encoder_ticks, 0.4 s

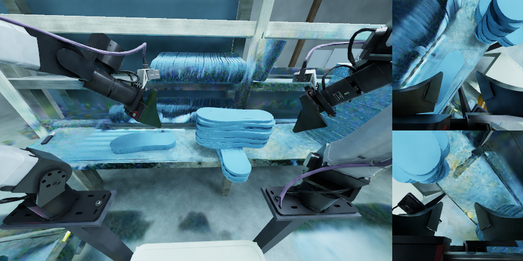R joints -40 66 52 -71 -39 -87, 193 -366 146, 46 45 -77, 74 -67 5, 87. L joints -27 60 39 -23 23 12, 225 130 139, 41 -65 -64, -78 -61 11, 87. Camera -157 -4 351, 83 -4 -56, -3 -100 2
1597,2804,2644,1241,1601,1064,87,1739,2731,2487,1792,2308,2186,87

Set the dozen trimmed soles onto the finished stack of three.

1590,2954,2523,1269,1490,829,87,1606,2937,2364,2265,2415,2249,87
